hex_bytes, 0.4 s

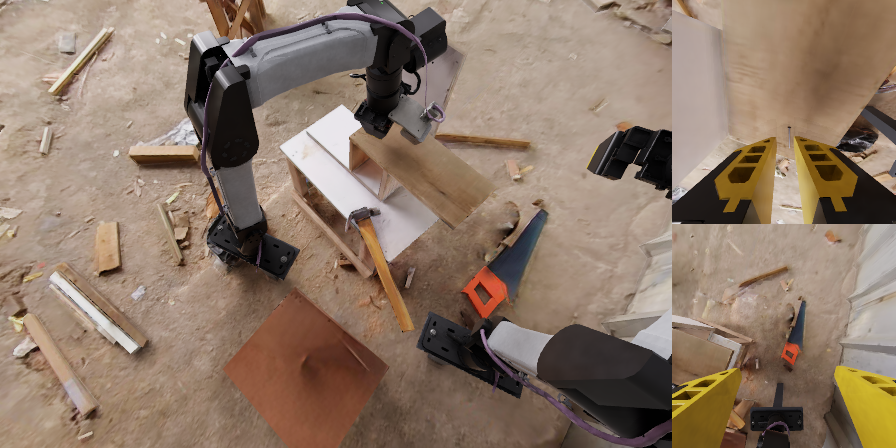R 425 394 235, 20 88 42, 90 1 -44, 94. L 83 521 440, 10 98 16, -52 19 -83, 17. Camera 692, -2 92 39, 100 3 0

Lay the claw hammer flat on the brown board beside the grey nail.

8008008008008008000008047F87F08017FE800CFE
